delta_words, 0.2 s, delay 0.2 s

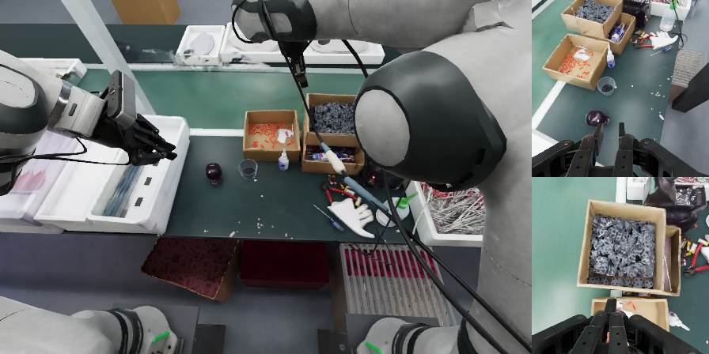R 106 465 623, 32 95 0, -2 1 -100, 2. L -241 443 347, 54 82 18, 30 1 -95, 25. Camera 702, -2 85 52, 100 2 0

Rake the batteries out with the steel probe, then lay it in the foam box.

R left 13 down 11 near 1 tipnear 1 close 2 L left 1 up 2 near 1 tipnear 1 open 1
